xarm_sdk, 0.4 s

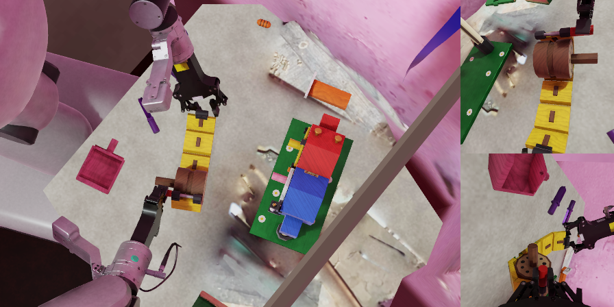R 296 -94 78, 0 80 -59, -8 59 80, 11. L 323 90 30, 48 -43 -76, -87 -34 -36, 26. Camera 459 -202 1343, -5 17 -98, 96 29 0
right.set_servo_cartesian([296.5, -94.2, 78.4, 126.6, 3.4, -177.4])
right.set_gripper_position(135)
left.set_servo_cartesian([322.9, 90.1, 29.9, -154.6, -32.7, -83.2])
left.set_gripper_position(316)

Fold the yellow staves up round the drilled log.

right.set_gripper_position(0)
left.set_servo_cartesian([326.2, 83.5, 31.1, -158.6, -37.3, -82.5])
left.set_gripper_position(323)
